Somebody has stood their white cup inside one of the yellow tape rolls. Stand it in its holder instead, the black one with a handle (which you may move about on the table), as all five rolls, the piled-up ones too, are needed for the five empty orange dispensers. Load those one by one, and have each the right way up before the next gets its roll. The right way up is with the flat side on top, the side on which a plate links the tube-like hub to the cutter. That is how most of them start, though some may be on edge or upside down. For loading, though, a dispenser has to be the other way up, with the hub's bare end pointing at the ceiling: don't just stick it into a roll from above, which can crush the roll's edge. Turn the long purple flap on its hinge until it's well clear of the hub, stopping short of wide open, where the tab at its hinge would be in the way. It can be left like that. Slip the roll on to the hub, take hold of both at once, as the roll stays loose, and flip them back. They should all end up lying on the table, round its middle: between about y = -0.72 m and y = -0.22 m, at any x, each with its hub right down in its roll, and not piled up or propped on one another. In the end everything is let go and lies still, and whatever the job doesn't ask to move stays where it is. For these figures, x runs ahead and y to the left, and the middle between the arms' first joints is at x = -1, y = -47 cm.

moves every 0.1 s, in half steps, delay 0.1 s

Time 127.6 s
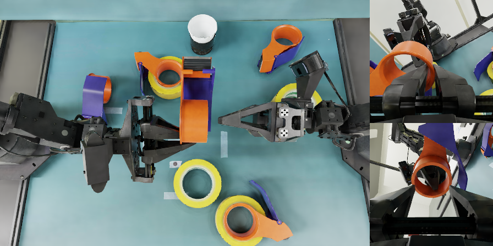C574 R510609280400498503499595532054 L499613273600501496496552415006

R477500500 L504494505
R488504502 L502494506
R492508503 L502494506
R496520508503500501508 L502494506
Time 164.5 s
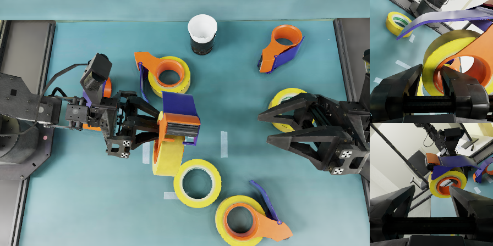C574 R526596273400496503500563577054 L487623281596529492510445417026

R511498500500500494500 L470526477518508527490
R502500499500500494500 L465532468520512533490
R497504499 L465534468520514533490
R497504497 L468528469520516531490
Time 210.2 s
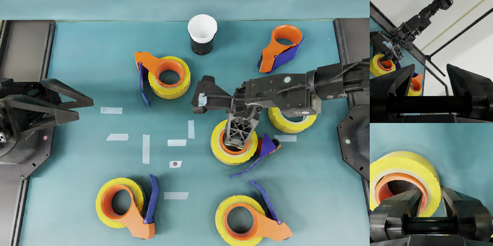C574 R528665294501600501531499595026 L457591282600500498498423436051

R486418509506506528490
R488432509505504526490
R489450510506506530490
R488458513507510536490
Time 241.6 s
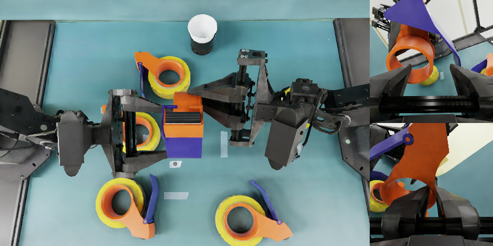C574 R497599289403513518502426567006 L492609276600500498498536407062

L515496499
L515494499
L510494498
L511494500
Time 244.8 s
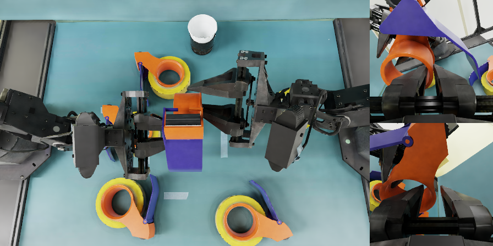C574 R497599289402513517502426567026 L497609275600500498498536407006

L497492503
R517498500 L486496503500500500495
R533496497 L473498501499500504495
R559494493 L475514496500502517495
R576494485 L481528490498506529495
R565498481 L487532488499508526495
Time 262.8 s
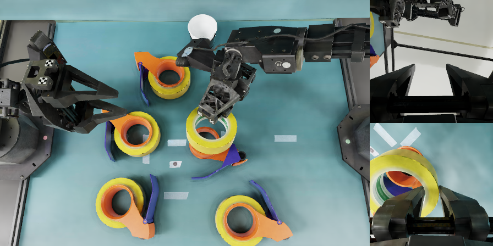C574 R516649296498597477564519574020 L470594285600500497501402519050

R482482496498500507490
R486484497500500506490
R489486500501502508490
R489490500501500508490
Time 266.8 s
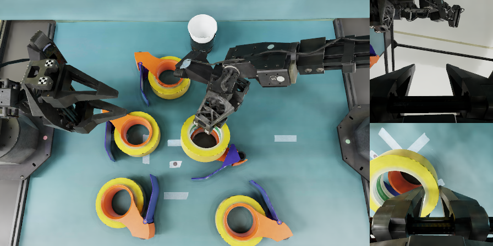C574 R513656292492597478564522574020 L470594285600500497501402519050

R504508492523502494490
R502506495528500494490
R501502497528500494490
R500500500522500496490
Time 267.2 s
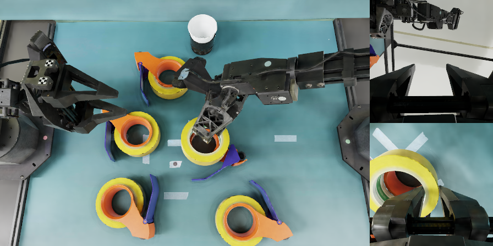C574 R513657291496600491565510575020 L470594285600500497501402519050

R501500502516500498490
R499500503510500498490
R497498503
hold
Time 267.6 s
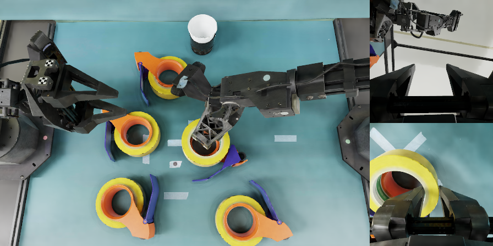C574 R514657290497600499565502576020 L470594285600500497501402519050

R499500504
R497500503
R497500503
R497500503
R497500503
R497500503
hold
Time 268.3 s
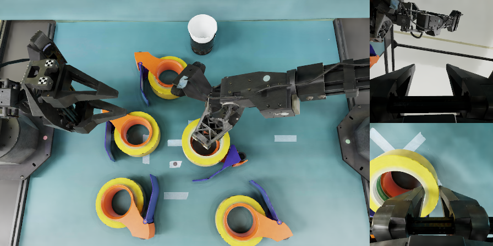C574 R514657291497600500565502576020 L470594285600500497501402519050

hold
hold
hold
hold
R502502499500500500531
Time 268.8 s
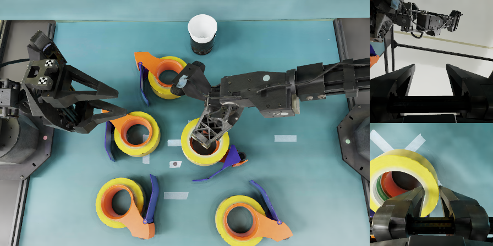C574 R513657291497600500565502576020 L470594285600500497501402519050

R500500500500500500531
R503500501500500500524
R500500500500500500505
hold
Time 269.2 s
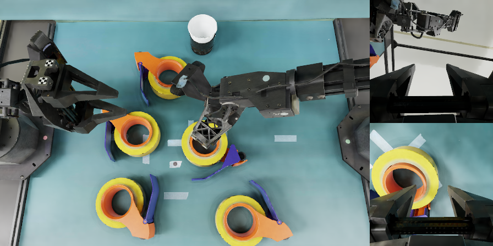C574 R513657291497600500565502576049 L470594285600500497501402519050

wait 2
R501518497499496498500
R498534494500492494500
R498542494500492494500
R499542496499492496500
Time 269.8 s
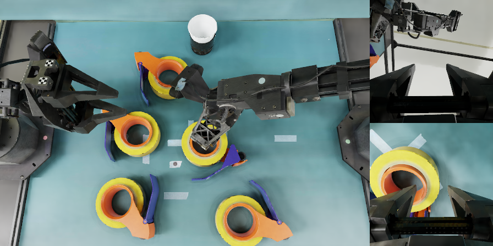C574 R513660290499600500564501577049 L470594285600500497501402519050

R498534501
R500528500
R504520501499498498460
R506514500501498497460
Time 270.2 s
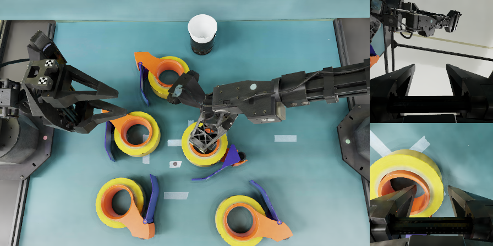C574 R512665290499600500563501578042 L470594285600500497501402519050

R509510501501498497464
R509508501499498498475
R509508501499498498475
R509508501499500498475
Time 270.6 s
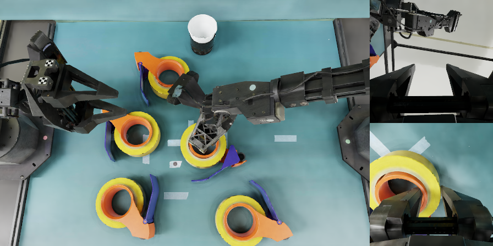C574 R512665290499600500562501578026 L470594285600500497501402519050

R509490501
R509474501
R504444505502500510490
R495418510504502524490
R493426511505502526490
R494440513506504530490
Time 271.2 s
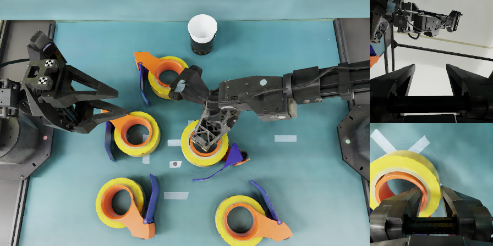C574 R512658290493600501562503578026 L470594285600500497501402519050

R495448517507504538490
R492444518507504544490
R490446519508504546490
R488446519507504549490
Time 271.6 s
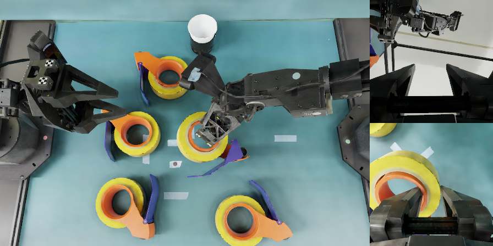C574 R510648292470595506561515578026 L470594285600500497501402519050

R487446522507504549490
R486446520507504549490
R486444520506504547490
R487444517504504547490
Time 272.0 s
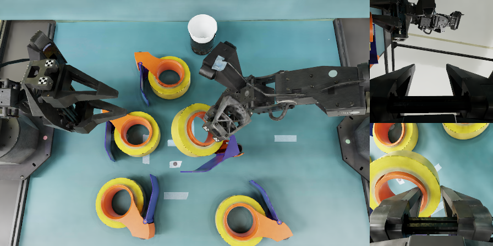C574 R508641294448585509557526578026 L470594285600500497501402519050

R486444516504502547490
R485440512505502549490
R485440512505500549490
R484438510503498550490
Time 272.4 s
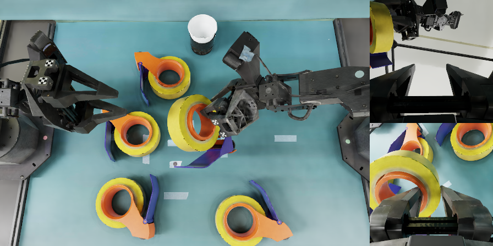C574 R505632295427567512549539578026 L470594285600500497501402519050

R486436507502498548490
R485436505502498548490
R486434503502496548490
R486434503501496549490
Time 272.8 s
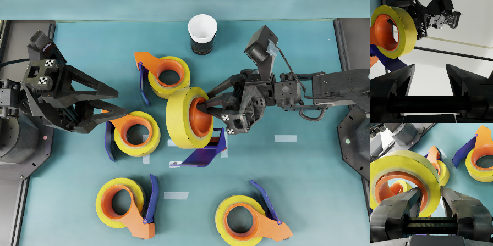C574 R502623294411545510534549580026 L470594285600500497501402519050

R487434498501494549490
R489440498500494547490 L523498500
R491452499500494540490 L542498500
R494466500498496530490 L550492497
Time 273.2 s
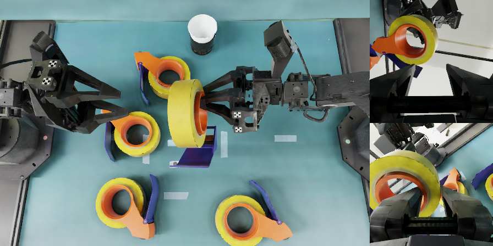C574 R499612292402519506516556581026 L472595285600501498502402519050

R494490502498496524490 L545488494
R496504501497498520490 L538486493
R497512503498498518490 L532486495
R500510506499500515490 L524488496
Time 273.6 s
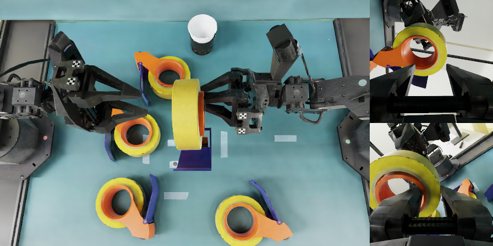C574 R497609291400503502503559581026 L480596285600502498503402519050

R502512510499500509490 L519488495
R503512509 L519486495
R504514511 L519484495
R504516511 L519484495
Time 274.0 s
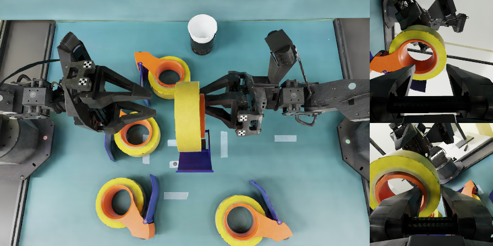C574 R497610290400500501500559580026 L482597285600503498503402519050

R504516511 L518484496
R503512509 L511486496
R504508511 L506484494
R504506511 L504484494
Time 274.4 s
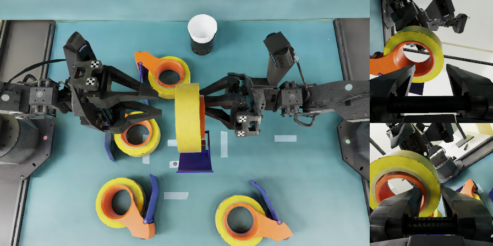C574 R497612290400500500500560580026 L485597285600503498503402519050

R504504511 L502484495
R504504511 L502484495
R504504511 L502484495
R504504511 L502484495
R504504511 L502484495
R503504509 L502484495
R504504511 L501488496
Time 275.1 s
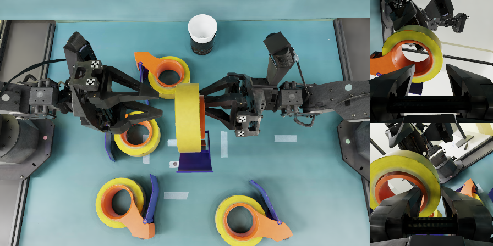C574 R497612290400500500500560580025 L485596285600502498503402519050

R504504511 L501490497
R504504511 L501490497
R504504511 L501490497
R503504509 L501490497
R504504511 L501490497
R504504511 L501490497
R504504511 L501490497
R504504511 L501490497
R504504511 L501490497
R504504511 L501490497
R504504511 L499494498
R504504511 L499492498
R503504509 L499494498
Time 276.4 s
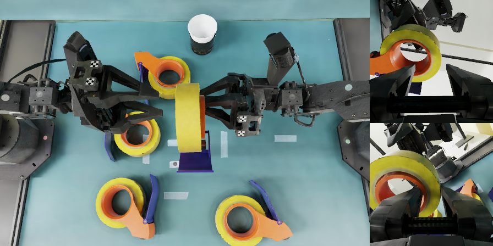C574 R497612291400500501500560580025 L485596285600502498502402519050

R502504506 L499492498
R501502504 L499494498
L499494498
L499494498
L499494498
L499494498
L499494498
L500494500
L500496500
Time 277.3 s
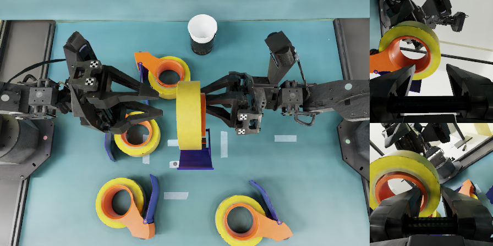C574 R498612291400500502501560580025 L485595285600501497502402519050

hold
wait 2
L522496501501500497500
L542492504501500496500
L552496502
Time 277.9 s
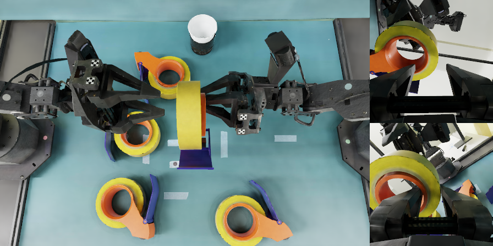C574 R498613292400499502501560580025 L487594285600500497500402519050

L552500502
L546502503
L540500500
L533500499
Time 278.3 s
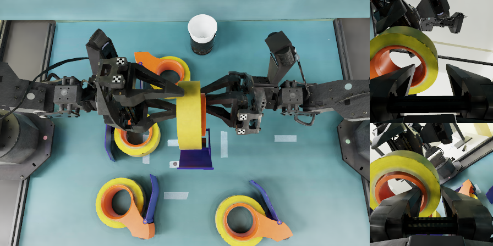C574 R498613292400499502501560580025 L496594285600499497499402519050

L527502499
L515502499500502500460
L506502500500502500460
L501500502500500500465
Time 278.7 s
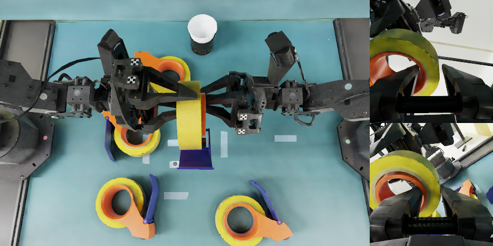C574 R498612292400499502501560580026 L500594284600499496500402517028

L501500502497498499474
L501498502497498499474
L501500502498500501474
R498500501500502500523
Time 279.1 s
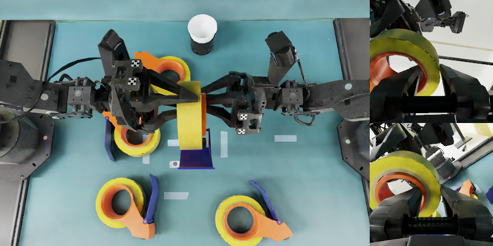C574 R498612292400499502501560580026 L500594284600499497499401517028

R498500501500502500523
R500500500500500500518 L499498504496498499475
R499504496 L499494504497498499475
L499496503497500499475
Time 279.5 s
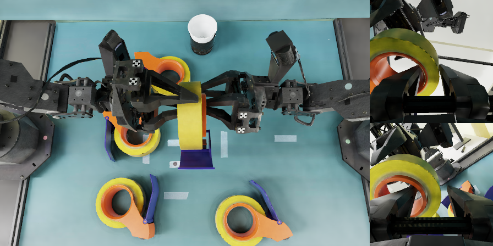C574 R498612292400499503502560580047 L500595285600499497500402518026

L499496503
R499506498 L498494501
R518504498 L486496503502498499490
R535504498 L474496503
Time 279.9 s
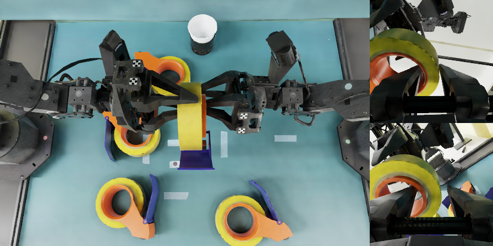C574 R498612292400499502501560580048 L500595284600500496500402518026

R561502499 L469502503515498505490
R577500502 L473510501527500511490
R564500500 L481512500526500512490
R566504500499500498507 L487512500524500513490
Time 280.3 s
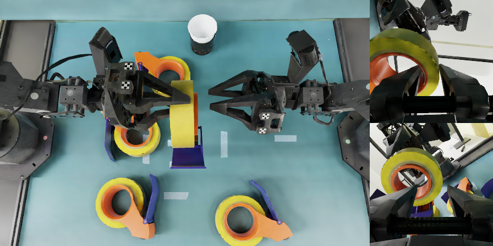C574 R508612292400498502501559581048 L497596285600504497504400508026

R573510497499500498507 L489514500526500514490
R573510497 L493512498526502514490
R575508496 L495508498528504513490
R578506493 L499508496535506515490
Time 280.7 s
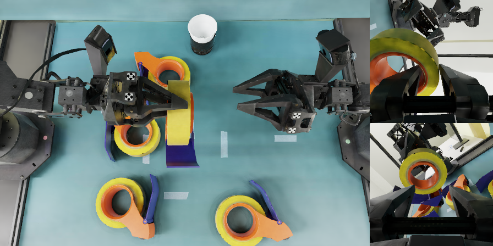C574 R522611292400497502500559581054 L495601285599516498516402491026

R557508494 L499500498527504509490
R531502497498500494500 L499498496527504511490
R512494498497500492500 L499502498533506514490
R504496499498500494500 L501506496536510517490
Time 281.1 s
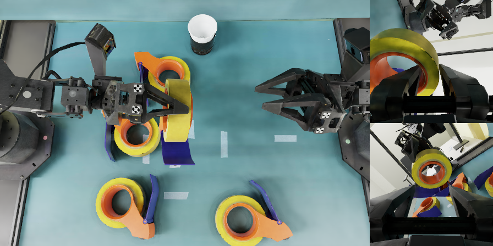C574 R529609291400497502500559581054 L495604285597525499524406474026

L499508498538510518490
R496504501 L500514500542512521490
R496504501 L501516497540514522490
R496506501 L501520497538516522490
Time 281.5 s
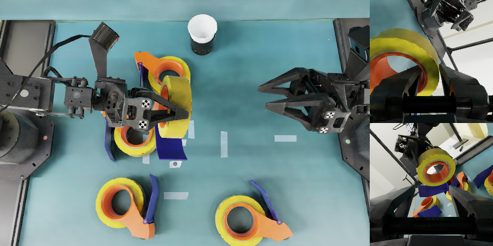C574 R530609291400498502501559581054 L495607284593537500533419452026

R496506501 L501520497536516523490
R496504501 L501520497534518524490
R496504501 L503520497532518524490
R496506501 L501522497530518525490
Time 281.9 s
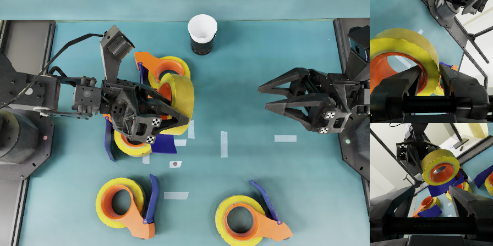C574 R530609291400498502501559581054 L495612284586551501537438431026

R496506501 L502520499532520524490
R496506501 L501520497532522524490
R496506501 L501520497532522524490
R494504502 L501520497530524523490
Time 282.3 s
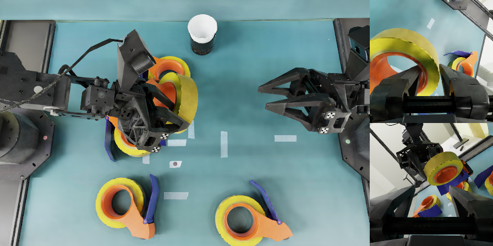C574 R530609291400498502500559581054 L495617284577564502536459416026

R496506501 L499520498530526525490
R494504502 L499520498528526526490
R496506501 L501520497527526527490
R496506501 L501520497524526525490
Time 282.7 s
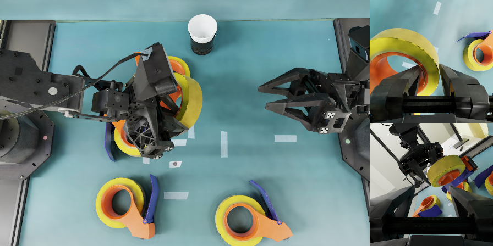C574 R530609291400498502501559581054 L494623284566575503527480406026

R496506501 L499520498524528525490
R496506501 L500520500522528526490
R496506501 L499520498523528528490
R496506501 L499520498521528529490
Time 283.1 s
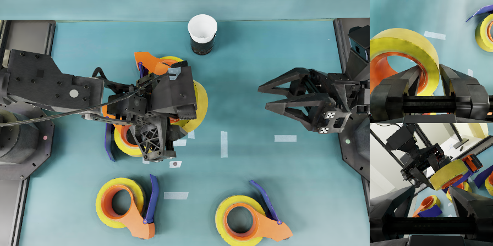C574 R530609291400498502501559581054 L494629283550586505509500400026

R496506501 L501520496518530527490
R494504502 L501520496517532528490
R494504502 L499520496517530528490
R496506501 L499520496514530527490
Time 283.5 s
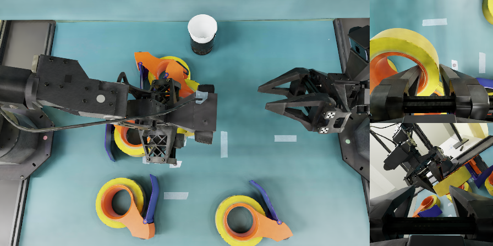C574 R530609291400498502501559581054 L494634283535594506488511401026

R497504503 L499522496514532527490
R496506501 L499522498513532529490
R496506501 L499520496511530530490
R496506501 L499522496508530529490
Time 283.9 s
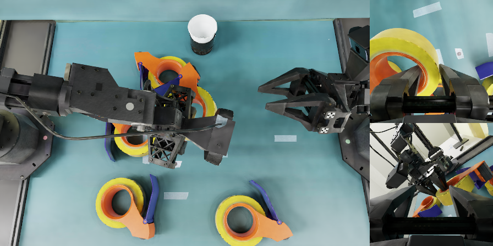C574 R530609291400498502500559581054 L494639282520598508468514406026

R496506501 L497526497508532529490
R496506501 L498542494506528528490
R496506501 L498558494504524524490
R494504502 L499546496504518516490
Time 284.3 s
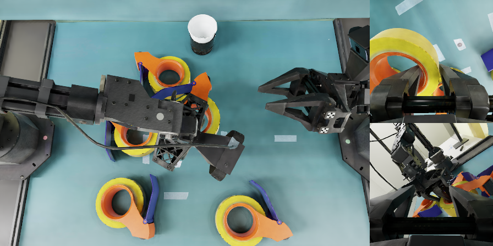C574 R530609291400498502501559581054 L493650282502599510447509416026

R497506503 L497540499501510508490
R496506501 L500536500
R496506501 L498536501
R496506501 L494526502501500502490
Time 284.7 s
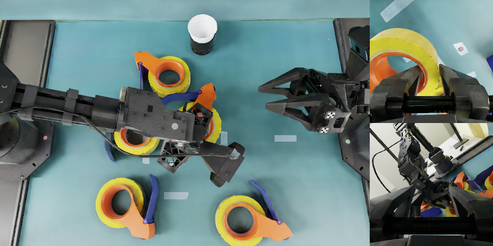C574 R530609291400498502501559581054 L494657281500599510443508418026

R496506501 L492522501
R494504502 L490520502
R496506501 L490518502
R496506501 L490514502
